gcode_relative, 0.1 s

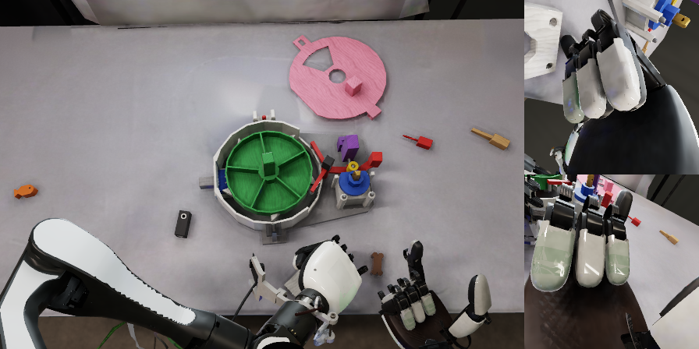R 255 -239 157, 82 -31 48, -56 -64 53, 82, tips 29 125 74, 33 20 84, 25 72 2, 41 69 -11, 56 66 -23. L 246 -58 16, -11 -11 -99, 70 -71 0, 84, tips 23 -129 76, 29 -22 86, 11 -76 7, 25 -76 -5, 41 -76 -18. Camera 149 -4 856, 33 4 -94, 1 -100 -3

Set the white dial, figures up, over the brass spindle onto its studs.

T1 G91 G1 X0.0 Y0.0 Z0.0 A0.0 B0.0 C0.0 S88.2
T2 G91 G1 X0.5 Y0.4 Z0.5 A0.0 B0.0 C0.0 S86.0
T2 M100 (index) -0.2 0.9 0.1
